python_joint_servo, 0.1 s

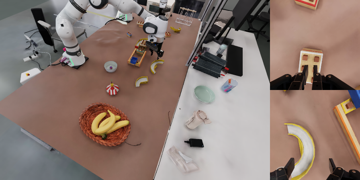R joints 45 46 -28 -80 25 122 123, 664 -207 111, 0 0 -100, -94 35 0, 75. L joints -61 6 57 -144 -9 147 39, 468 517 108, 1 0 -100, -55 -83 0, 15. Camera 851 -1151 851, -20 55 -81, 90 43 7
right.servo_j([0.790, 0.801, -0.487, -1.400, 0.436, 2.124, 2.154])
right.gripper.move(0.075)
left.servo_j([-1.066, 0.108, 1.001, -2.509, -0.150, 2.565, 0.674])
left.gripper.move(0.015)

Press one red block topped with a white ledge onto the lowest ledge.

right.gripper.move(0.074)
left.servo_j([-1.042, 0.120, 0.991, -2.509, -0.169, 2.570, 0.754])
